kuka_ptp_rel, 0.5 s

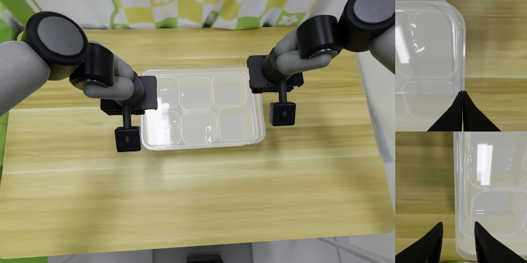R joints -50 34 -54 -82 -48 -55 -69, 454 -110 119, 0 0 -100, -2 100 0, 33. L joints -64 43 -76 -83 -48 -49 -49, 418 169 112, 0 0 -100, -1 100 0, 0. Camera 254 71 623, 20 -6 -98, -5 -100 5

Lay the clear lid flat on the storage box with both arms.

R: PTP_REL {A1 0.97, A2 -0.46, A3 0.23, A4 0.41, A5 -1.68, A6 0.10, A7 0.84}
R: GRIP(29.7)
L: GRIP(0.0)
